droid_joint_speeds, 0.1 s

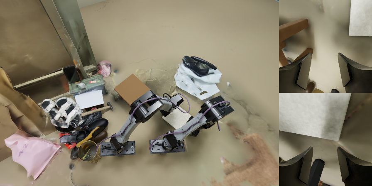R joints -65 129 48 -16 -17 -23, 128 -334 51, 22 23 -95, -65 -69 -32, 54. L joints -57 125 70 -18 -25 0, 274 -146 140, 50 -1 -87, -70 -60 -40, 59. Camera -185 35 1157, 51 -3 -86, -5 -100 1

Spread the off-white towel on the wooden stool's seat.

[0.00, 0.00, 0.00, 0.00, 0.00, 0.00, 0.35, 0.17, 0.18, 0.00, 0.20, 0.69, -0.18, 0.34]
